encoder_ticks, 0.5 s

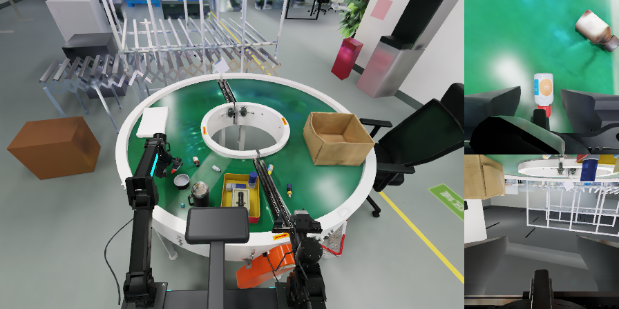R joints 0 0 1 -3 1 -3, 244 -262 184, 100 -4 -7, 3 100 -3, 84. L joints 5 155 145 -59 13 -151, 598 273 44, 37 -17 -91, -43 -90 0, 47. Camera -124 -8 870, 69 -3 -72, -1 -100 3
2048,2048,2055,2013,2058,2019,84,2109,3814,3699,1371,2192,326,47

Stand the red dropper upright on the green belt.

2048,2048,2055,2013,2058,2019,84,2101,3845,3681,1420,2189,320,12
